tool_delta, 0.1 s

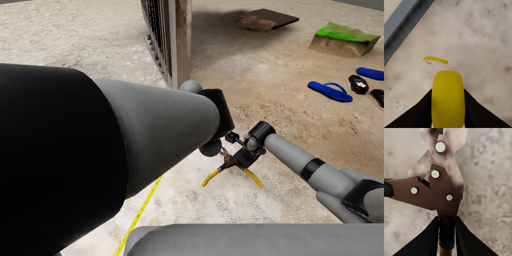R 199 663 433, -13 98 14, 76 1 65, 18. L -93 637 473, 13 91 40, 96 -1 -29, 30. Base. Camera 747, 0 72 69, 100 0 0

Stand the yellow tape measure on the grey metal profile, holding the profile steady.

R500500500500500500482 L501500500500500500470 B500500500
